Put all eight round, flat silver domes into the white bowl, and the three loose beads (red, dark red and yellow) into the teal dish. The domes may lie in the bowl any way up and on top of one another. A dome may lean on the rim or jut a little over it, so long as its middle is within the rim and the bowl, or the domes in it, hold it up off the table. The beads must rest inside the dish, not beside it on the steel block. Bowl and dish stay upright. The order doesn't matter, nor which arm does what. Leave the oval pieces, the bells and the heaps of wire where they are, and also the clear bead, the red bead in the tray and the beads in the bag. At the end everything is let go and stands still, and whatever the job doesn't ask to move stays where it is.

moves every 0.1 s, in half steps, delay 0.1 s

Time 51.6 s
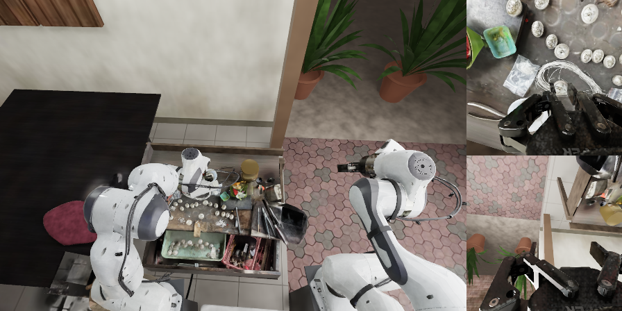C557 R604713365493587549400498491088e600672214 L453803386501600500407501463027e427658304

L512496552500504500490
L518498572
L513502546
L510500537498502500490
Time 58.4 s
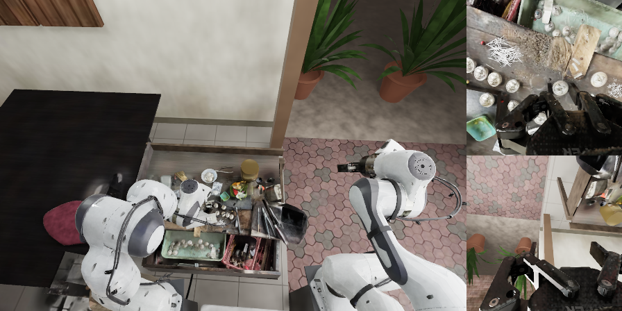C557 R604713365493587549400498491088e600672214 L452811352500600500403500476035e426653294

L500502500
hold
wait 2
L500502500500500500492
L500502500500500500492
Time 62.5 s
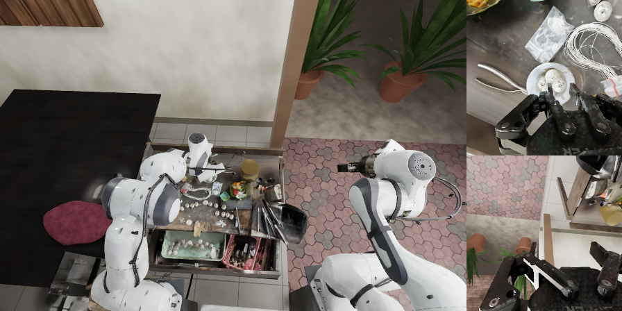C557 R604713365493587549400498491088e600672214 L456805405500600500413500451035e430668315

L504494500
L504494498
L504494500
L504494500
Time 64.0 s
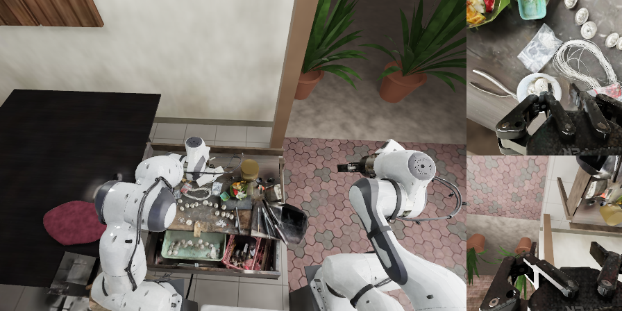C557 R604713365493587549400498491088e600672214 L454802396501600499416500446035e429663309

L479500437502494500500
L481500439
L479500437502494500500
L477498433500492500500
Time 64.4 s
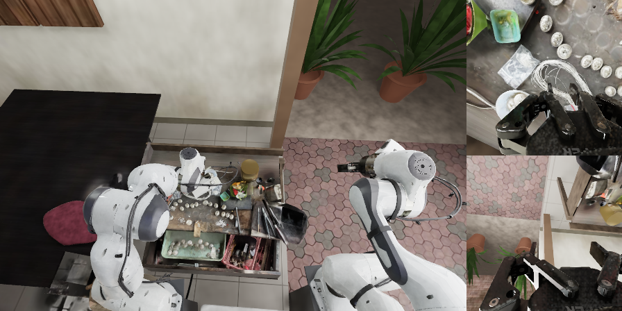C557 R604713365493587549400498491088e600672214 L450802382501600500418500442035e427657301

L477498435502494500500
L479500435502494500500
L477500433502494500500
L477498433500494500500
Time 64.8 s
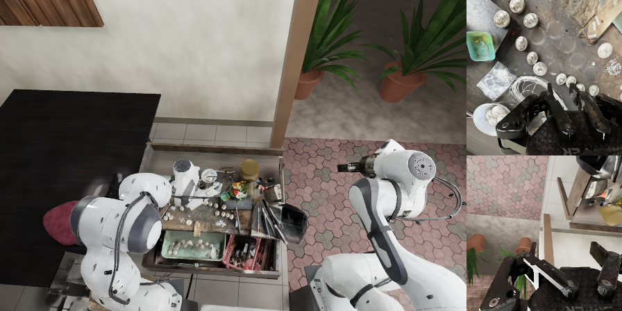C557 R604713365493587549400498491088e600672214 L445802368501600500421500439035e424652293

L479498435502494500500
L481500437502494500500
L488500464
L489502471502496500500
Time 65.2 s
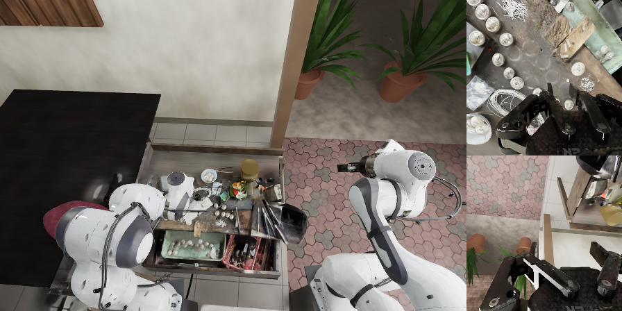C557 R604713365493587549400498491088e600672214 L441802355501600500424501435035e421649285

L489504473
L486506462500496500500
L489502471
L494502481
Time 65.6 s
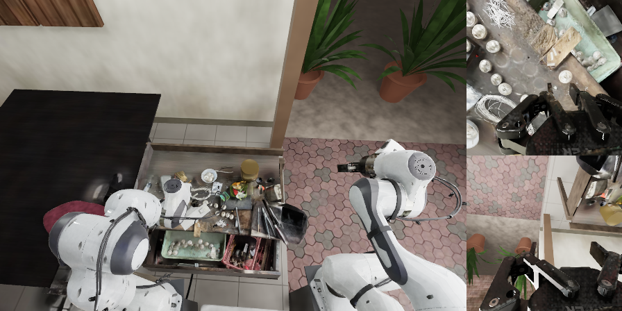C557 R604713365493587549400498491088e600672214 L438803348501600500425500434035e420648282

L497508490502496500500
L499512494
L498514496
L498516496500498500500
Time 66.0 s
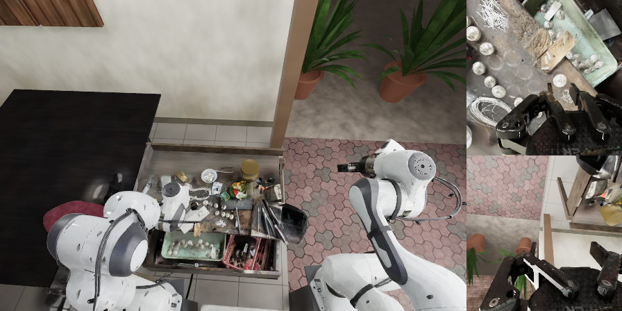C557 R604713365493587549400498491088e600672214 L437804345501600500427501432035e420647281

L500514496500496500500
L500514496
L502508498
L502504502
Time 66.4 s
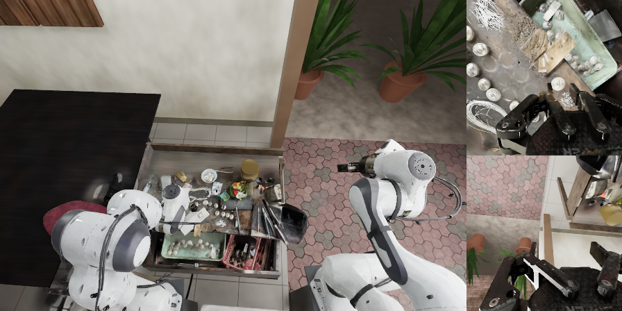C557 R604713365493587549400498491088e600672214 L437807344501600500428500431035e420648283

hold
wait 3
L502508500
L502514500
L502518500
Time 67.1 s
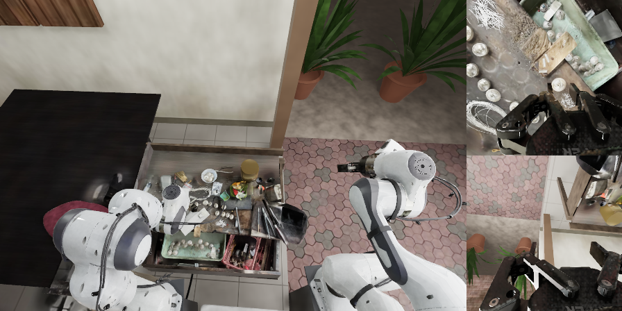C557 R604713365493587549400498491088e600672214 L437808344501600500428500431035e421648285

L502510502
L500506502
L500506502500498500500
L500508500
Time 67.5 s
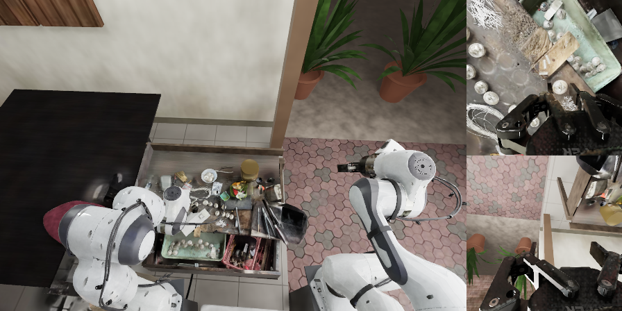C557 R604713365493587549400498491088e600672214 L437810344501600500428500431035e422650287

L500506502
L500502502
L500502500
hold
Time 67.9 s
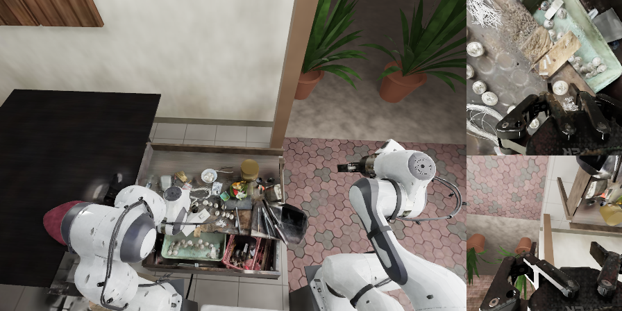C557 R604713365493587549400498491088e600672214 L437811344501600500428500430035e422650289

hold
L500500502502502500495
L500500500502500500495
L498502498
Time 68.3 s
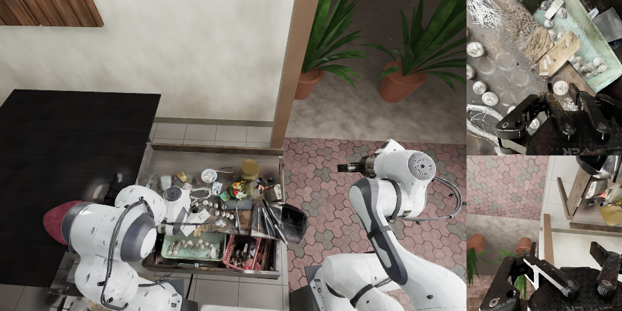C557 R604713365493587549400498491088e600672214 L437811345501600500428501430032e423650289

L498502500
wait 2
L500502500500500500492
L500502500500500500492
L498500498500502500494
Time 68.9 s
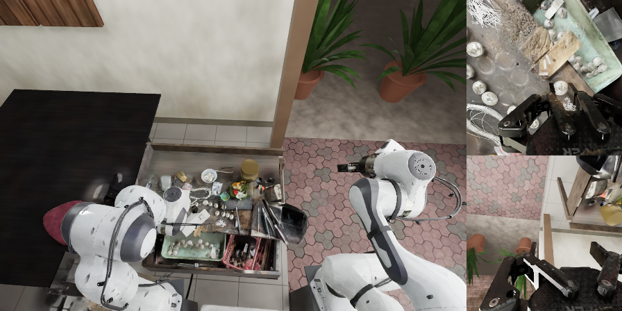C557 R604713365493587549400498491088e600672214 L437811344501600501428501430028e423650289

L500500500500500500495
L500500500500500500495
L500498502500500500495
hold
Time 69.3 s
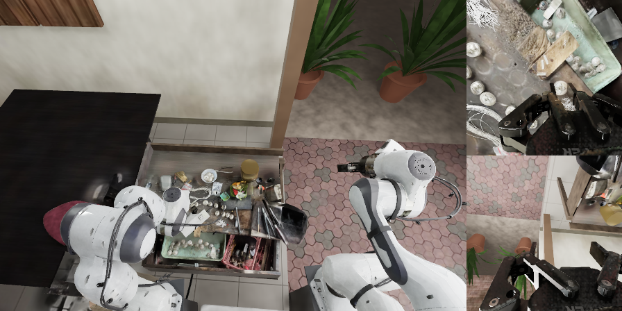C557 R604713365493587549400498491088e600672214 L437811344501600500428501430027e422650288

L502482502
L502468502
L513450528
L522446551
L528468570
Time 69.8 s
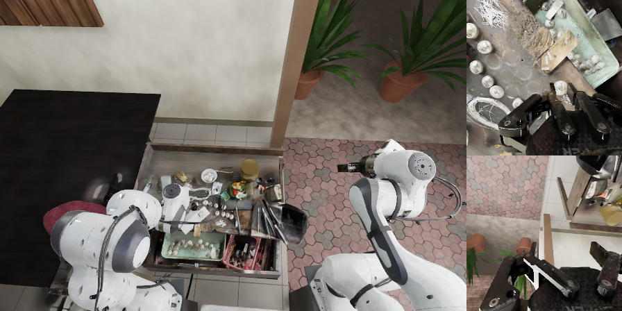C557 R604713365493587549400498491088e600672214 L438804348501600501428501431027e421648283

L529490568500498500490
L529506566
L523502543
L523496545
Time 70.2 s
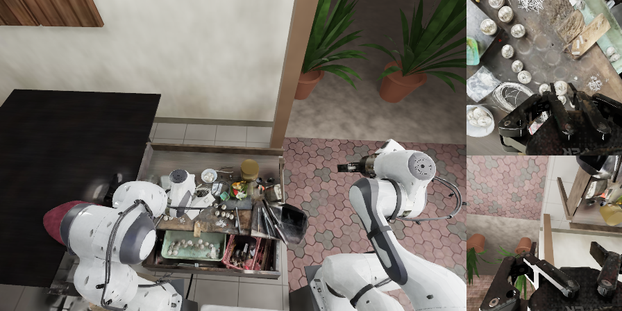C557 R604713365493587549400498491088e600672214 L444802361501600501428501430027e423650289

L524496553498498500490
L530498570
L523500547
L521498545
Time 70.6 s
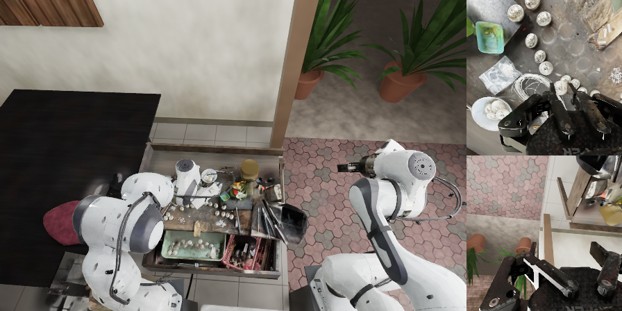C557 R604713365493587549400498491088e600672214 L448802372500600500429500430027e426653295

L524496553500498498490
L532498572
L523500547
L521496543
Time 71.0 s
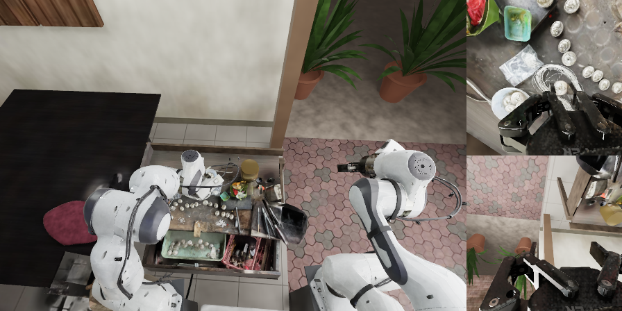C557 R604713365493587549400498491088e600672214 L453802383501600500429501429027e428657302

L526494551500498500490
L534496570
L525500549
L518498540
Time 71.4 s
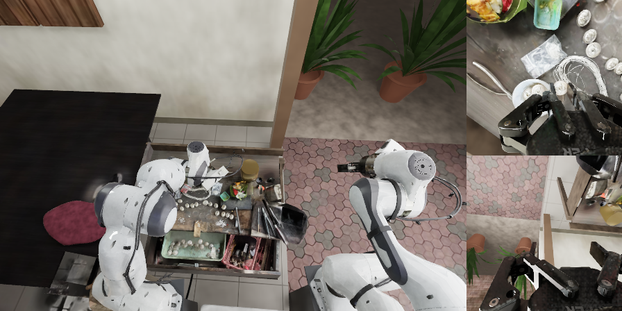C557 R604713365493587549400498491088e600672214 L458802394500600500430501429027e431662307

L516494538500498500490
L519496542
L516500534
L513498526
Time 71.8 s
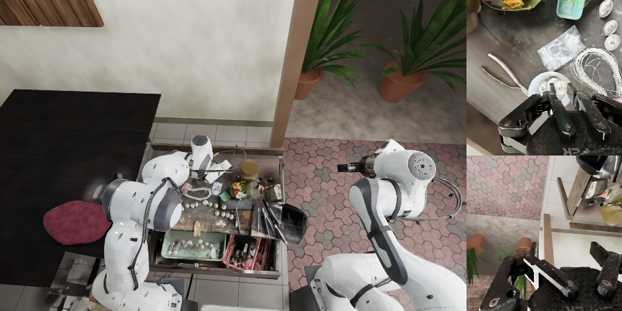C557 R604713365493587549400498491088e600672214 L461802402500600500430500428027e433666312

L508496515
L507498511
L507500511
L508500515
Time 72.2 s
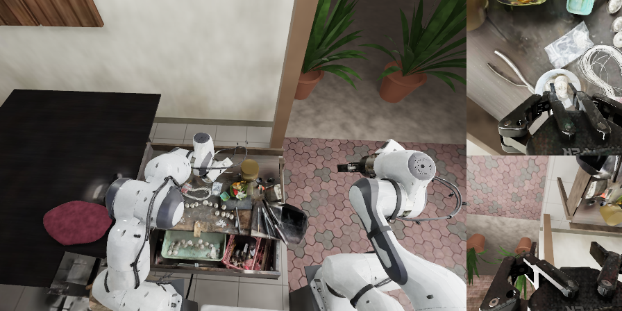C557 R604713365493587549400498491088e600672214 L462803405500600500430500428027e434668314

L508500515500498498490
L508498515
L507498511
L506500505500498500514
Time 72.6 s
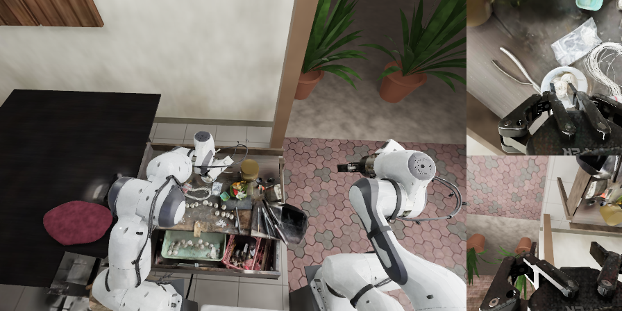C557 R604713365493587549400498491088e600672214 L463804408500600501431501428027e434670315

L504500500498498500509
L504498500500500500509
L504496502
L504496502
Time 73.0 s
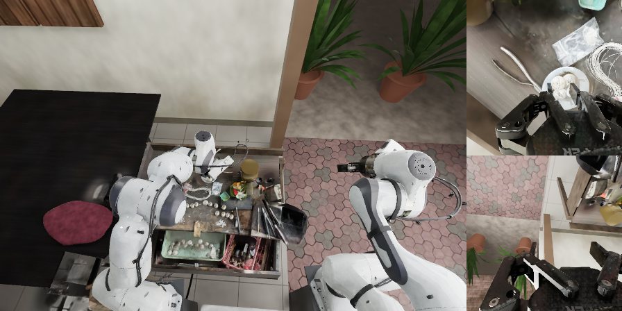C557 R604713365493587549400498491088e600672214 L463804408500600500431500428035e434670316

L502496502
L502496502
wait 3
L499494490
L498490482
L495490459500498500500
L492494445
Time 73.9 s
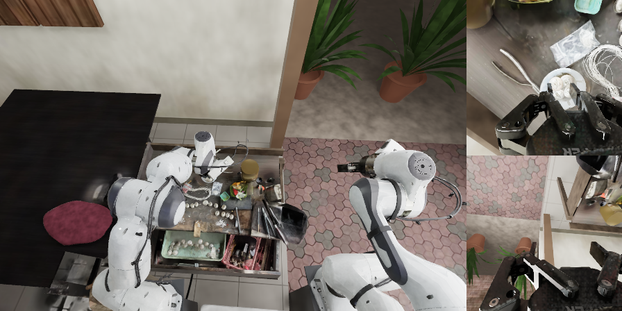C557 R604713365493587549400498491088e600672214 L463803405500600500431500427035e434668314

L490498430500498500500
L488498430
L489498440
L489500440500498500500
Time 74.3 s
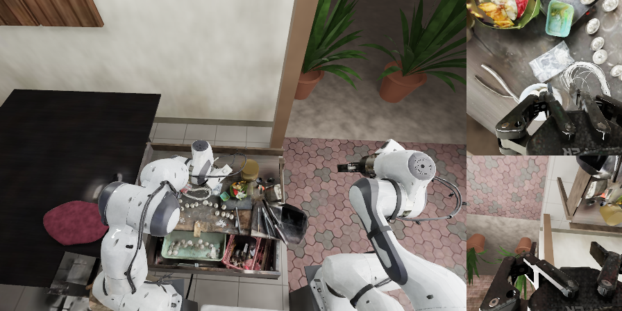C557 R604713365493587549400498491088e600672214 L461802392501600500432500427035e432662307

L489500436
L489498434
L490502445
L491506457502498500500
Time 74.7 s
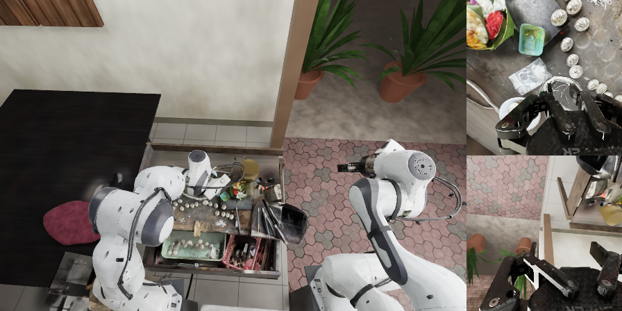C557 R604713365493587549400498491088e600672214 L459802379501600499433500426035e430657300

L494508467
L495504473
L496502479
L495508487
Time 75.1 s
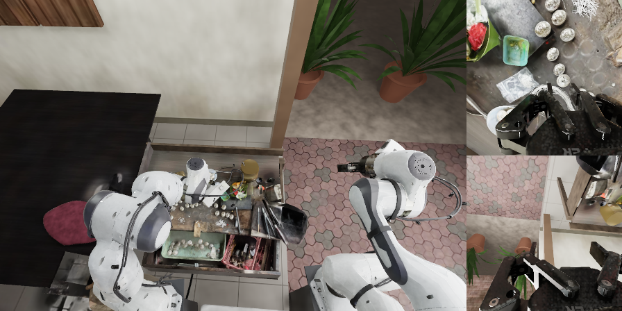C557 R604713365493587549400498491088e600672214 L458803372501600500433501425035e430655297

L499512492
L498514496
L500516496
L498516496500498500500
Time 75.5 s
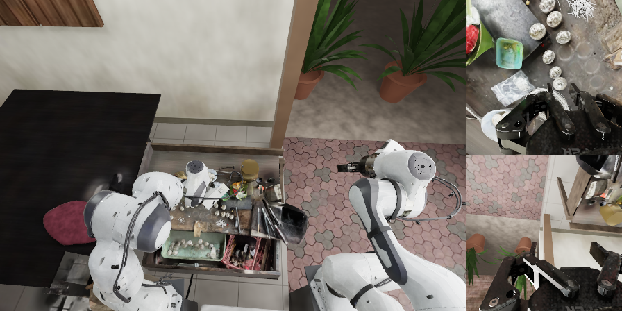C557 R604713365493587549400498491088e600672214 L458805370501600500433501425035e430655297

L500512496
L500506498
hold
hold
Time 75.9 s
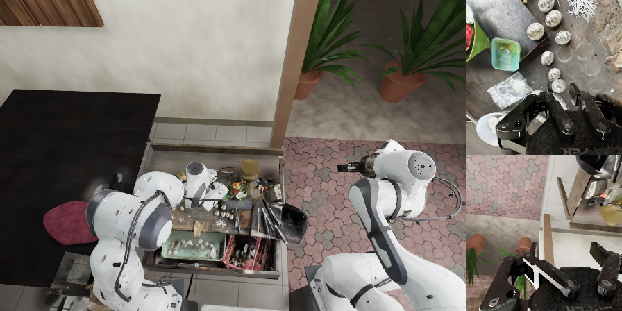C557 R604713365493587549400498491088e600672214 L457807370501600500434500425035e430656298

hold
L502508500
L502514500
L502516500
L502512502
L502508502
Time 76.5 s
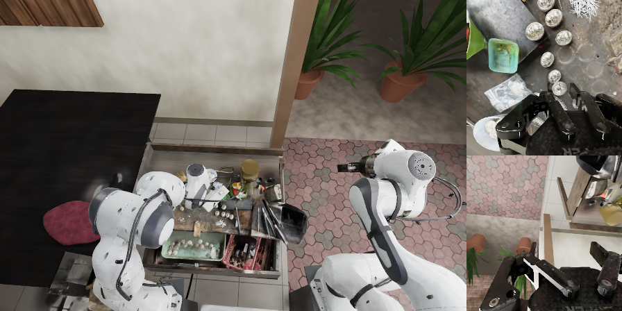C557 R604713365493587549400498491088e600672214 L457809370501600500434501425035e431657300

L500508502
L500508500
L502506502
L502504502
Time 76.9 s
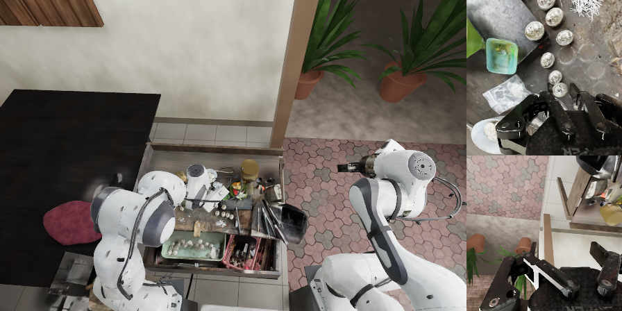C557 R604713365493587549400498491088e600672214 L457811370501600500434501425035e431658301

L500504502
L500504500
hold
hold
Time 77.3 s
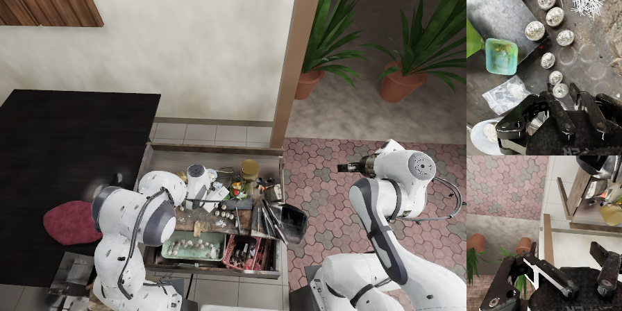C557 R604713365493587549400498491088e600672214 L458811370501600500434500425035e432658301

L500502502500500500495
L500502502500500500495
hold
hold
hold
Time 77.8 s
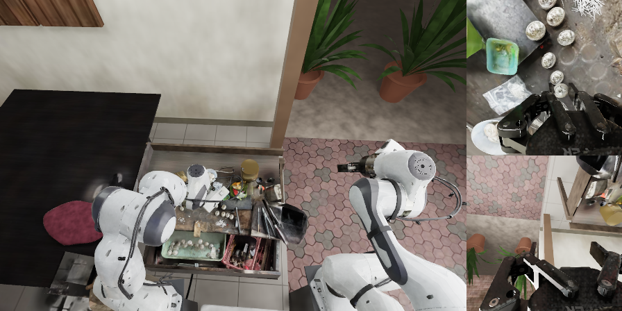C557 R604713365493587549400498491088e600672214 L458811370501600500434501425030e432658301

hold
L500504500500500500492
L500504500500500500492
L498504498500500500494
L498504498500500500495
L498504498500500500495
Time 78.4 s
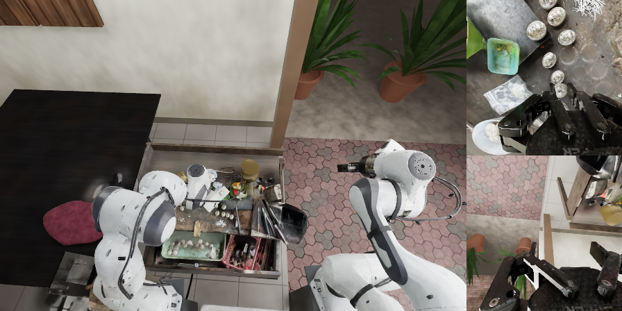C557 R604713365493587549400498491088e600672214 L458811370501600501434501425027e432658301

L498504498500500500495
L498504498
L498504498
L498504498
L498504498
L498504498
L498504498
L498504498
L498504498
L498504498
L498500498
L498496498
L498482498
L498470498
L500452522500510500490
L499446544500520500490
L499466566498518500490
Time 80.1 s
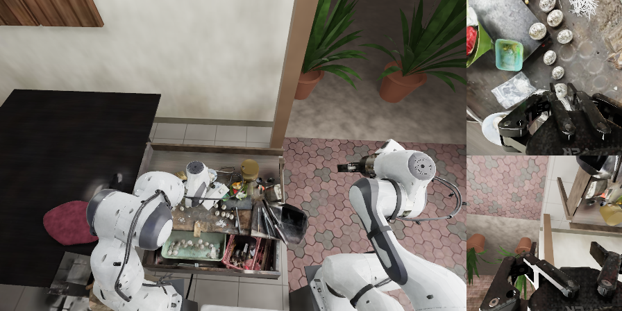C557 R604713365493587549400498491088e600672214 L458805373501600501430501428027e430656299

L502488569498516500490
L507502567500514500490
L506500569500514500490
L504492569500516500490
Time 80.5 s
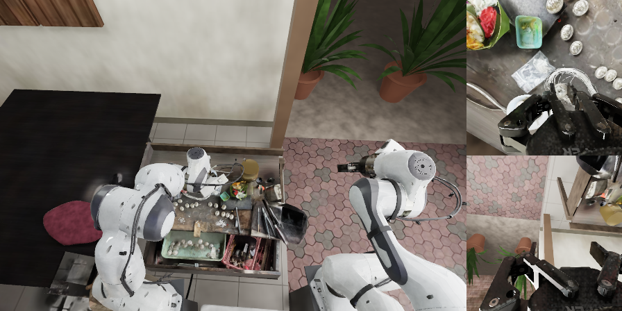C557 R604713365493587549400498491088e600672214 L458803387501600500422501437027e430660305

L502494569500514500490
L504498541500508500490
L502498532500508502490
L502494532500510502490
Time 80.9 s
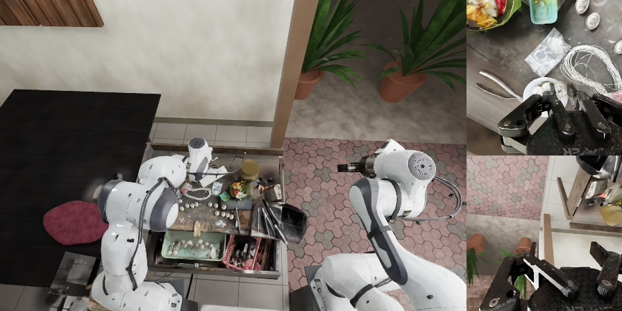C557 R604713365493587549400498491088e600672214 L458803398501600500417501444027e431665311

L502496540500510500490
L500498532500508500490
L502496522500506500490
L503494512
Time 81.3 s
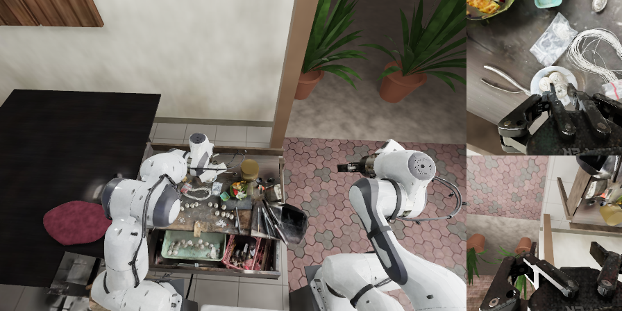C557 R604713365493587549400498491088e600672214 L458803404501600500414501450027e431668314

L503496512500506500490
L501500512502508500490
L500502514502510500490
L500502514500510500490
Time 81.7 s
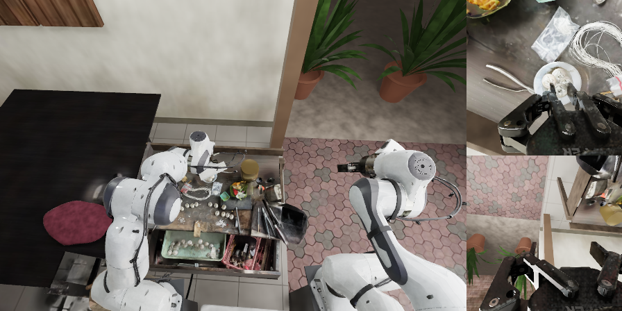C557 R604713365493587549400498491088e600672214 L459804407501600500411501454027e431669316

L502500514500508500490
L501498508500504500514
L502498502502500502507
L500498500502500502507
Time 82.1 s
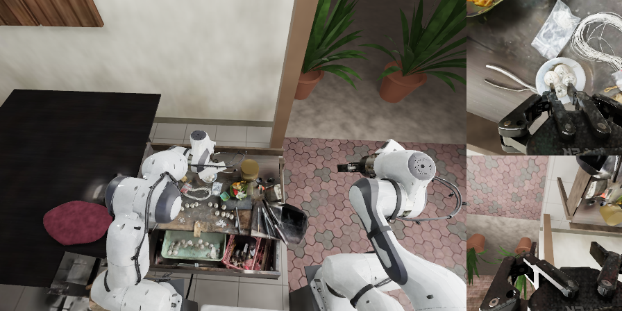C557 R604713365493587549400498491088e600672214 L459805409501600499409501458031e431671317

L500496502
L500496502
L500494502
L500494502
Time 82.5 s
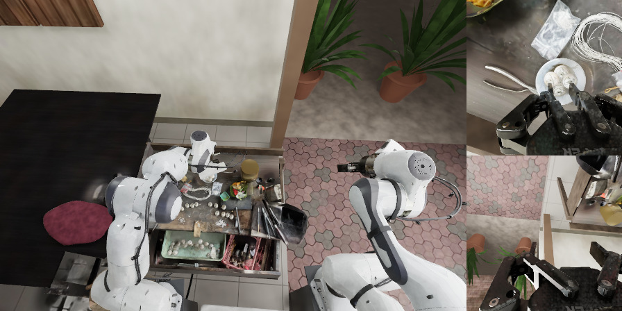C557 R604713365493587549400498491088e600672214 L459805409501600500409501458034e431671317

L500496500
hold
hold
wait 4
L502488496500506500477
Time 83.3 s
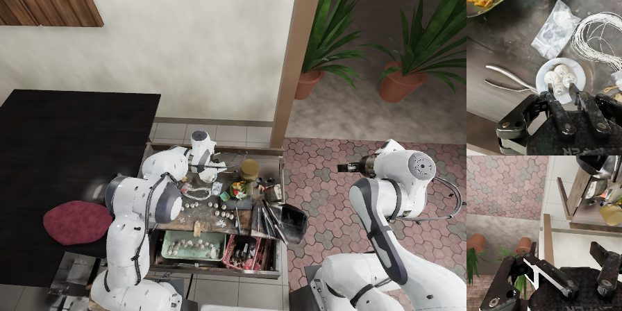C557 R604713365493587549400498491088e600672214 L459805409501600500409501458034e431670317

L505476492500514500477
L520474468498516498480
L532482447498514498489
L525494458500510500500
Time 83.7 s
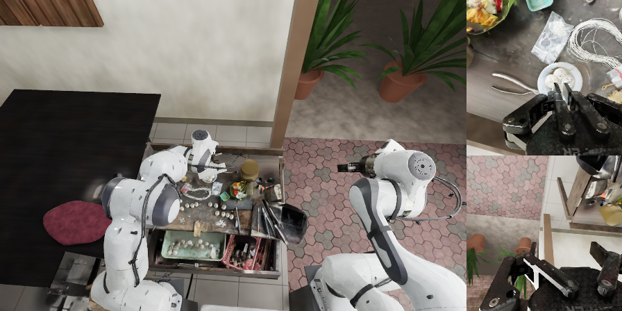C557 R604713365493587549400498491088e600672214 L462801405501600500406501467012e431667314

L524498462502508500500
L529500455500508500500
L541500436500510498500
L527498461500506500500
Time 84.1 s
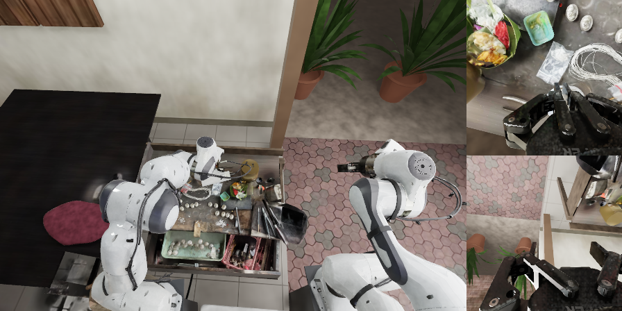C557 R604713365493587549400498491088e600672214 L468800395501600500404501473011e432664309

L520500466500506500500
L527502457500508500500
L543500436500510498500
L529496457502506500500
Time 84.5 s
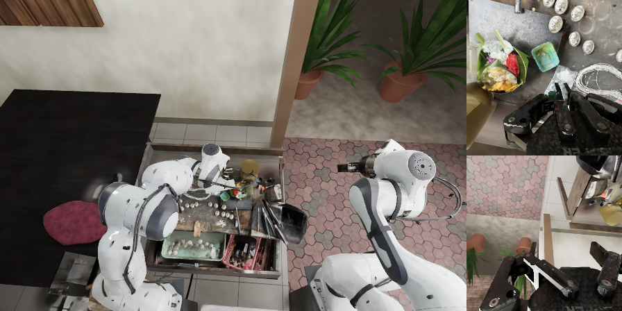C557 R604713365493587549400498491088e600672214 L474800385501600499402501479011e433661305

L522498464500506500500
L529502457500508500500
L543500436500510498500
L529498459500506500500
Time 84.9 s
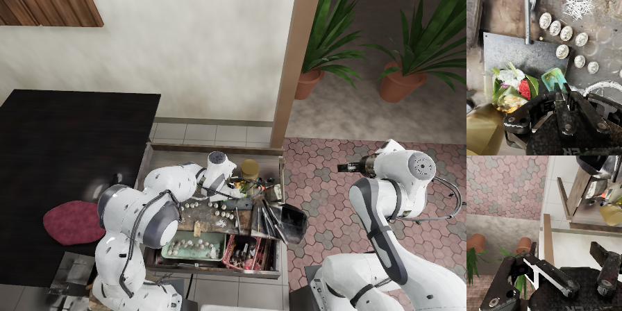C557 R604713365493587549400498491088e600672214 L481800375501600499401501485011e434658301

L518500468500506500500
L517502472500508500500
L527502461500508500500
L521498470500506500500
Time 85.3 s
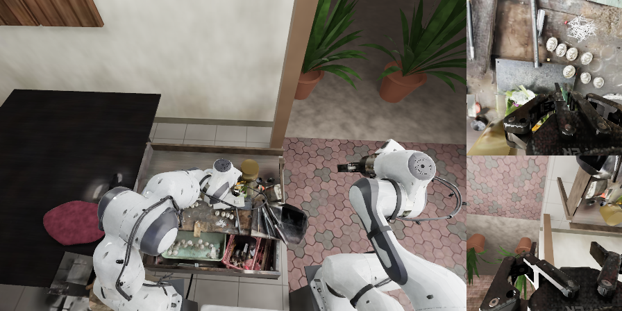C557 R604713365493587549400498491088e600672214 L486800367501600499400501490011e435657298

L514498481
L510504485500504498500
L510506485500506498500
L508506487500506500500
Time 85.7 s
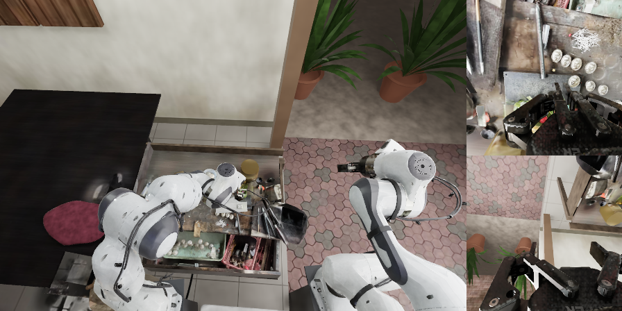C557 R604713365493587549400498491088e600672214 L489801362501600499400501494011e436656296

L507506491500506500500
L509506491
L509508491500504500500
L507506495
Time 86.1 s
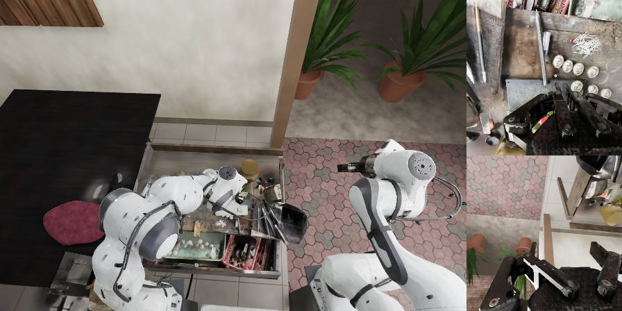C557 R604713365493587549400498491088e600672214 L490802360501600499400501497011e436656296

L504504498
hold
hold
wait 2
L502508486
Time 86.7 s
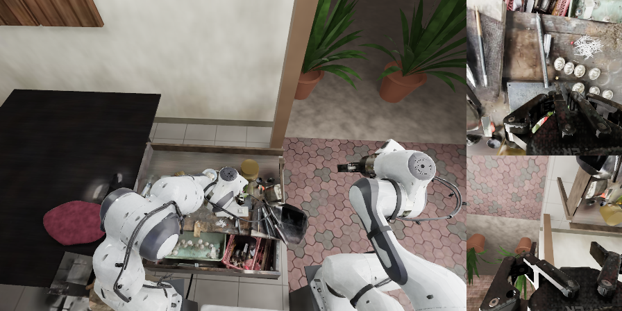C557 R604713365493587549400498491088e600672214 L490802359501600499400501498011e437656296

L503514472
L503512474
L501510490
L498510502
